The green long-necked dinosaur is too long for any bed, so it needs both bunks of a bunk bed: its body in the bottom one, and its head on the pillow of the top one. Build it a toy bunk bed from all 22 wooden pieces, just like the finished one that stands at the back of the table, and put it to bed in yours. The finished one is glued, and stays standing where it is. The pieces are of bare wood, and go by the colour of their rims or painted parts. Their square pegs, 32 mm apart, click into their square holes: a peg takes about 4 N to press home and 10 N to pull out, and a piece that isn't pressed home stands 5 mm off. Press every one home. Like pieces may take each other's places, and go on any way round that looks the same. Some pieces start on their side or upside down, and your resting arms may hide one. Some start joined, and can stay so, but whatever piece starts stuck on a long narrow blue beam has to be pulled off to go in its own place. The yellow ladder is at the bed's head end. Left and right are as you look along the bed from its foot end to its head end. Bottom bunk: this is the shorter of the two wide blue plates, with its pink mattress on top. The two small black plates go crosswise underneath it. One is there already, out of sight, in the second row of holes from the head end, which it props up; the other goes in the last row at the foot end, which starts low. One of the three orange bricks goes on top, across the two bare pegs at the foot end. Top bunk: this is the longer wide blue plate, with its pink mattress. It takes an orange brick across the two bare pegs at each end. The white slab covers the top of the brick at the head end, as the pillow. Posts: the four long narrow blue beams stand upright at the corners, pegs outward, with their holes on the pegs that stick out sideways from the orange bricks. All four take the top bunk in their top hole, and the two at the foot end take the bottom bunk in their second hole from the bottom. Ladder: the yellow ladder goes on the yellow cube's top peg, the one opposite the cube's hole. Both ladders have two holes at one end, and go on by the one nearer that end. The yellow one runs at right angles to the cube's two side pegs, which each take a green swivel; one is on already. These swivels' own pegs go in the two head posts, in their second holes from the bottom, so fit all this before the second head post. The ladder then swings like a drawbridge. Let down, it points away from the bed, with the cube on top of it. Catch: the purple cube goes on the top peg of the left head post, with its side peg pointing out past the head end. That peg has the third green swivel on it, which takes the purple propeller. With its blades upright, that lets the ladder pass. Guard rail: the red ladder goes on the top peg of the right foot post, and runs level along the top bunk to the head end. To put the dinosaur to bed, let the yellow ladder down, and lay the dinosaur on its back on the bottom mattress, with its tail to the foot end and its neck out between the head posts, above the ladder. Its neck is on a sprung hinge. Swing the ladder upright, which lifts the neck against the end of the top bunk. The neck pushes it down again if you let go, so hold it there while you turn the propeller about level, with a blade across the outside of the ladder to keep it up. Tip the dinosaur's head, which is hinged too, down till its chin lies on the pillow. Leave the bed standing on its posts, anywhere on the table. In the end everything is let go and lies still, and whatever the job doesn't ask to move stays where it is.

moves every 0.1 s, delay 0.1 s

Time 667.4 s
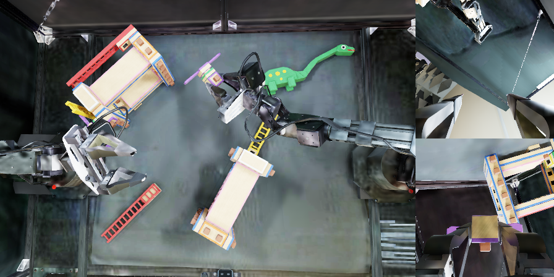C584 R495675305427533560432471433031 L465621249598480499514570430053

R508525516504503486490
R506519514503503489490
R504523505501501491490
R501529495501499490490
